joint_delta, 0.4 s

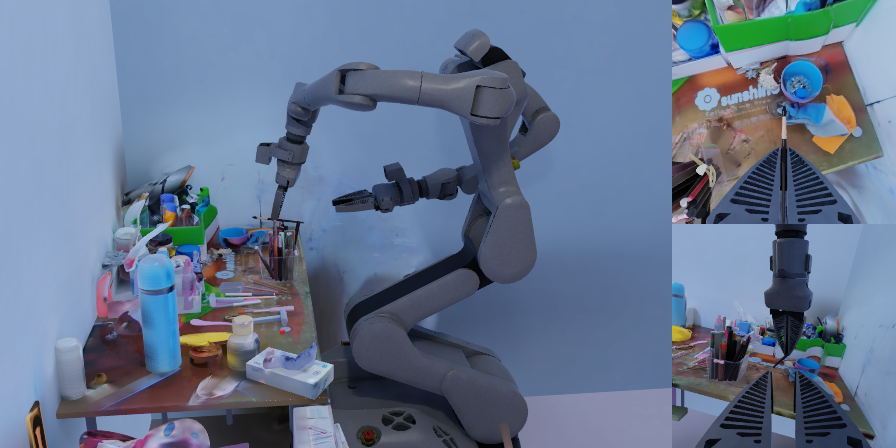R joints -142 -1 3 -131 -8 25 4, 320 -207 143, 98 11 -13, 14 -98 17, 29. L joints -28 -7 112 -68 -169 25 57, 506 -197 123, 24 -13 -96, -26 -96 7, 5. Camera 556 1842 838, -10 -93 -34, -99 11 0

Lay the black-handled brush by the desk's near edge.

R500500500500500500500501 L598417492658538548533495
